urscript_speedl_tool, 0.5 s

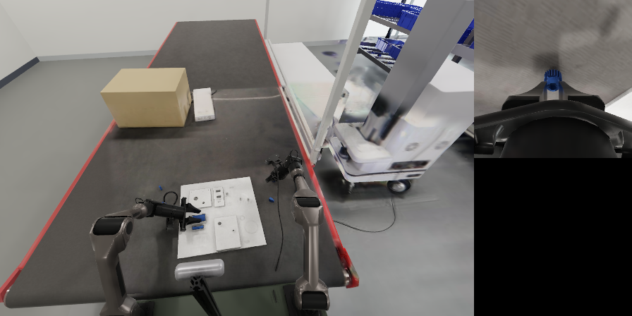R 183 891 708, -23 93 29, -81 -2 -58, 14. L -201 883 480, 81 57 12, 15 0 -99, 42. Camera 925, -1 72 69, 100 2 0

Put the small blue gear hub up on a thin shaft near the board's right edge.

speedl(in_tool([-0.007, 0.018, -0.025, -0.01, -0.02, -0.02]), a=5) # right
rq_move(255) # right
speedl(in_tool([0.003, -0.047, -0.054, -0.06, -0.15, 0.59]), a=5) # left
rq_move(130) # left
